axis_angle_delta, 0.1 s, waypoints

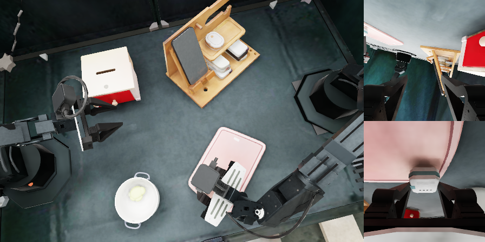R -155 -16 39, 44 44 -78, -72 70 -1, 42. L 57 174 121, 13 -91 -39, 95 23 -22, 55. Camera -181 22 665, 32 -3 -95, -22 -97 -5

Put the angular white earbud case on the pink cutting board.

right position: 0.0 0.0 0.4; rotation: 0.88 0.39 -0.27 0.6; gripper: 3.3
left position: 0.0 0.0 0.0
